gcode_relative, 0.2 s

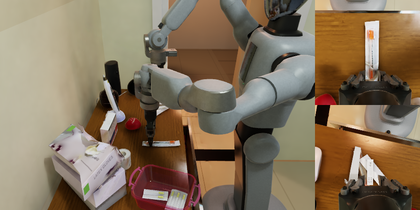R 427 -176 80, -6 3 -100, -19 98 4, 32. L 466 101 13, 0 0 -100, 2 100 0, 30. Camera 429 884 665, 1 -86 -51, -100 -1 0

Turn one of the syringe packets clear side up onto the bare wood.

T1 G91 G1 X-3.8 Y1.0 Z-28.7 A0.2 B0.2 C0.0 S30.8
T2 G91 G1 X-2.0 Y0.2 Z12.8 A0.0 B0.4 C-0.3 S45.4
